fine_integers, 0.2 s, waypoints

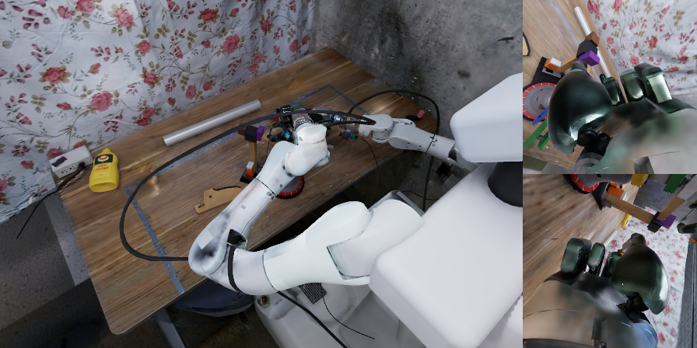R 523 -106 173, 31 95 2, -91 29 28, 45, tips 39 -130 245, 40 -189 246, 37 -138 147, 59 -137 142, 72 -143 123. L 491 37 266, 74 43 -51, 51 -86 2, 38, tips -35 147 232, -33 196 230, -9 153 138, 12 156 132, 27 165 118. Camera -57 482 1002, 47 -35 -81, -59 -80 0
52281,-10559,17317,-7829,14891,11964,4509,3946,-12991,24511,4038,-18897,24633,3682,-13764,14652,5912,-13701,14190,7248,-14309,12303,49113,3725,26650,-24421,-6871,-13914,3811,-3507,14723,23188,-3271,19621,23017,-921,15300,13751,1233,15557,13167,2661,16516,11826

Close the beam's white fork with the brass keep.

51381,-10158,20456,-5981,13994,13616,0,3941,-12970,24514,4045,-18864,24627,3683,-13763,14653,5911,-13701,14189,7248,-14309,12303,49124,3734,26658,-24417,-6885,-13932,4116,-3477,14805,23169,-3247,19542,23003,-921,15300,13751,1227,15567,13153,2661,16516,11826
